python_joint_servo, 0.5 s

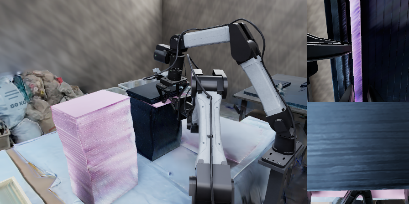R joints 8 124 113 -69 2 8, 457 -177 313, 17 -2 -99, -2 -100 2, 98. L joints -52 146 83 69 -41 94, 454 -181 295, 98 -20 7, 7 -1 -100, 16. Camera -188 589 655, 66 -67 -34, -71 -70 0
right.servo_j([0.135, 2.168, 1.973, -1.211, 0.040, 0.142])
right.gripper.move(0.098)
left.servo_j([-0.914, 2.555, 1.446, 1.202, -0.719, 1.637])
left.gripper.move(0.016)

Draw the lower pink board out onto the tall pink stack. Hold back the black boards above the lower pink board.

left.servo_j([-0.922, 2.554, 1.442, 1.211, -0.727, 1.632])
left.gripper.move(0.000)
